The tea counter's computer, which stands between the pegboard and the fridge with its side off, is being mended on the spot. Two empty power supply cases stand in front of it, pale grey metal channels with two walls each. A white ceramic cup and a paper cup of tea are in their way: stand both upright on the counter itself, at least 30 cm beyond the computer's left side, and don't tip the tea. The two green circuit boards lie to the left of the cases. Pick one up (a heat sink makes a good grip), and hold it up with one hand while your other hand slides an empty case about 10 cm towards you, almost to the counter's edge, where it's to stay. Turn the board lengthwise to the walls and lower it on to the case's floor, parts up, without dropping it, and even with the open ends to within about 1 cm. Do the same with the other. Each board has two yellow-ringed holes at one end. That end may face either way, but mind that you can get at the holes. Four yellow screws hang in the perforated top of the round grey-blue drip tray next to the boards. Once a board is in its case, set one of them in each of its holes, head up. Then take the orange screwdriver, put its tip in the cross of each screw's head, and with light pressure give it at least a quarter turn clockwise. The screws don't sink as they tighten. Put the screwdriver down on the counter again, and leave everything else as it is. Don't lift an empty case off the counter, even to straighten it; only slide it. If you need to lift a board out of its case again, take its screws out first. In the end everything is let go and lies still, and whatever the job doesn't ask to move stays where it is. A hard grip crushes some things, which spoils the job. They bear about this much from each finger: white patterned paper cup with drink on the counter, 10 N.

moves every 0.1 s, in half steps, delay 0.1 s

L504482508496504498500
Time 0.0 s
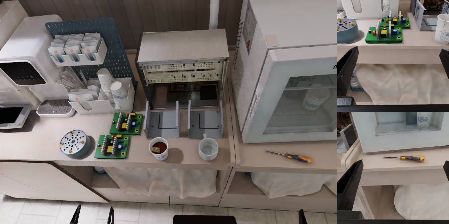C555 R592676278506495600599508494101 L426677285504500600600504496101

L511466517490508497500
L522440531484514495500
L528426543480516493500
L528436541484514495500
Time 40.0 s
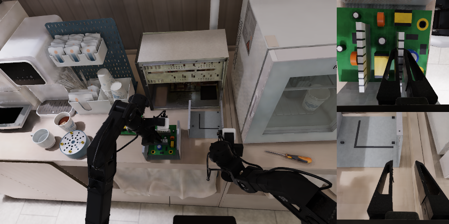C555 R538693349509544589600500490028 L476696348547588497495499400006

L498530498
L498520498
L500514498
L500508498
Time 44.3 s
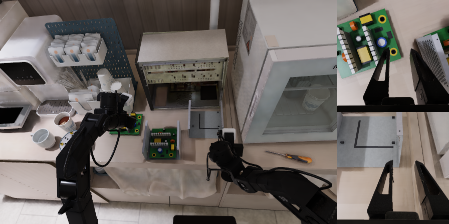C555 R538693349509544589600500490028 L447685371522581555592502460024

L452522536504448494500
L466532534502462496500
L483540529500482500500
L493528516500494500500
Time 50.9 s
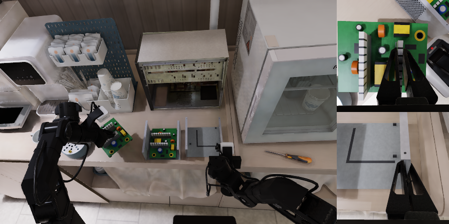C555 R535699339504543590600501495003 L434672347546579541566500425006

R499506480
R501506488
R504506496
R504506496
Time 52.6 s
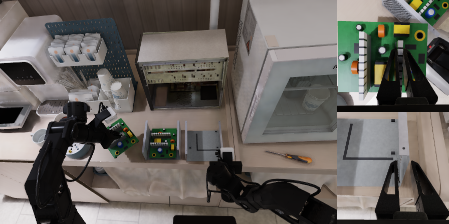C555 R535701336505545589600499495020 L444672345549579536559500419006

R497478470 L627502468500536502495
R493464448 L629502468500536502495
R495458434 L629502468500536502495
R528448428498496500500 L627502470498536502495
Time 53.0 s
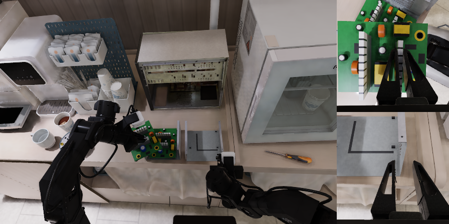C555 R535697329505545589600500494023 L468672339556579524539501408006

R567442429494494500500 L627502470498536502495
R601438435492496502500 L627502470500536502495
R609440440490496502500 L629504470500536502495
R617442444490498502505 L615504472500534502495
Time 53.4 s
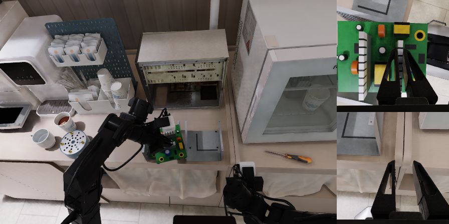C555 R548687315502549587600499498023 L491672333560580510516500401006

R617440446490498502505 L601504477502530502495
R608444451492498502500 L577502482502522500495
R596448455494500502500 L561500487502516500495
R569458469 L534500492502510500495
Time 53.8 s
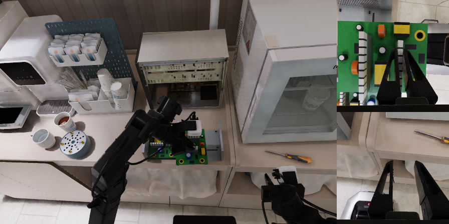C555 R571677304500558582600498502027 L510672329560580498498499400006

R549468480500502502500 L516500499
R524482491 L504500500
R510488498
R502494500 L502504498
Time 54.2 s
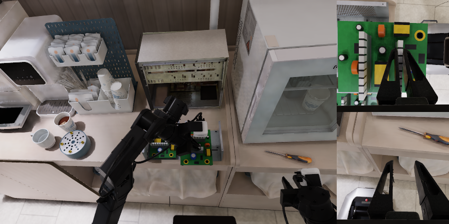C555 R577674301501558581600499500027 L512672328560580498496500400006

R500494500 L502504498
R500494500
R500494500
R500496500
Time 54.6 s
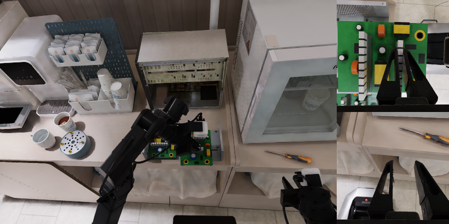C555 R577674301500558582600499501027 L512672328560580498496500400006

hold
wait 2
L512500491
L521498483
L533498474
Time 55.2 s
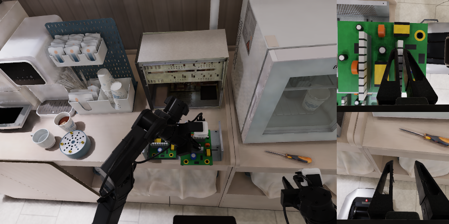C555 R577673301500558582600499501027 L513672328560580498496501400006

L535496470
L525504485
L516512501
L507522518
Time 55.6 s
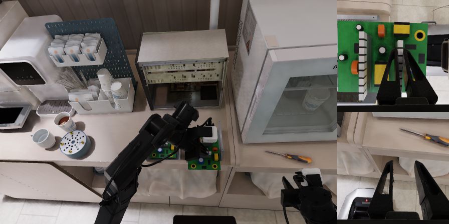C555 R577673301500558582600499501027 L519673324560580497495501400006

L503528526
L502536532
L502536536
L502540536
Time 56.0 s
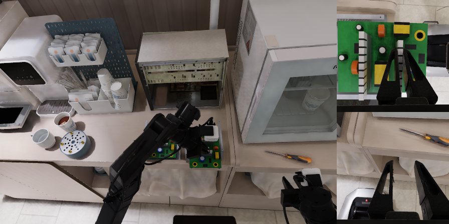C555 R577673301500558582600499501027 L520678328560580497495501400006

L502544536
L500546536
L500546534
L500546532
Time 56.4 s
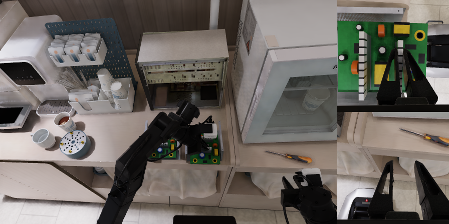C555 R577673301500558582600499501027 L520688336560580498495501400006

L501544530
L501538528
L501530526
L501524522
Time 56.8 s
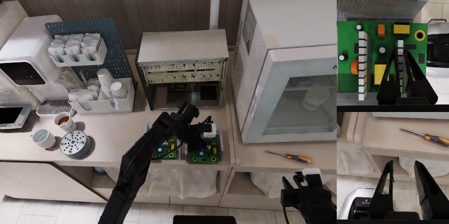C555 R577673301500558582600499501027 L520695340559580497495500400006

L501520518
L500516510
L500514506
L498510502
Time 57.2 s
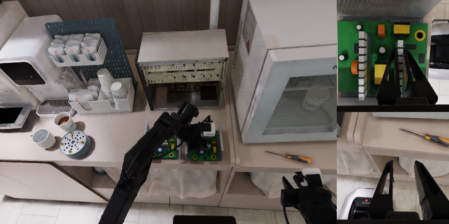C555 R577673301500558582600499501027 L521699343561579498495501400006

L498510500
L498508500
L498508500
L498508500
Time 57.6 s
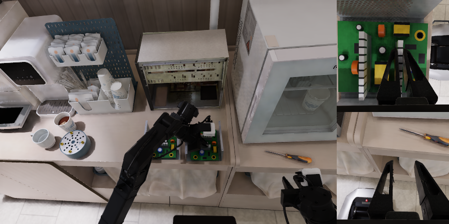C555 R577673301500558582600499501027 L521699343561579498495501400006

L498508500
L498508500
L498508500
L498504500
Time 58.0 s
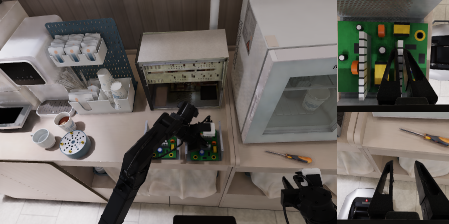C555 R577673301500558582600499501027 L521699343561579498495501400006

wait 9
L498506502
L496508504
L496506504
L496506504
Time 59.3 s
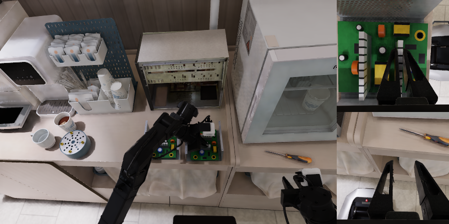C555 R577673301500558582600499501027 L521699343561579497495501400006

L496506502500500502515
L496506504500500502515
L498504502500500502511
L502496500
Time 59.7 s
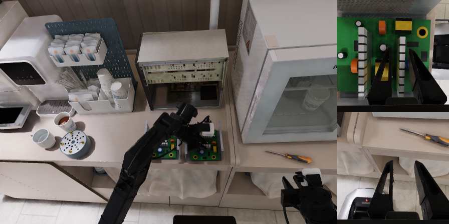C555 R577673301500558582600499501027 L520701344560580497495500400019

L504492498
L504494498
L498478496
L494458494
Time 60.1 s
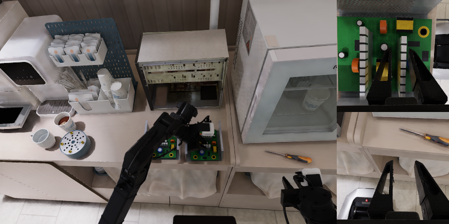C555 R577673301500558582600499501027 L520700344560580497495500400019

L479432489
L463418480502498498500
L433432491500484498500
L414444504502474498500
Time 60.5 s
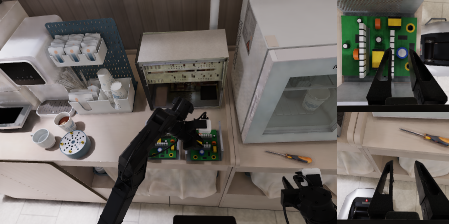C555 R577673301500558582600499501027 L515688341560580498496501400019

L383466516500460500500
L363476521498450500500
L351482523498446500505
L349484524500446500505
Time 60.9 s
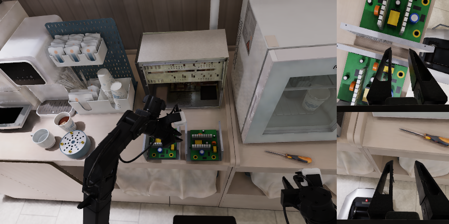C555 R577673301500558582600499501027 L493681345559579516524502403020

L351490523500444500505
L351494525500444500500
L351496525500446500500
L349500526500444500500
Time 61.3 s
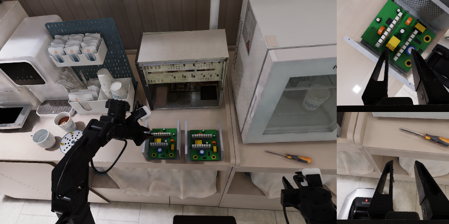C555 R577673301500558582600499501027 L461678351548579539562502421026

L349500526502444500500
L349500526502444498500
L349502526502444498505
L349506526502444500505
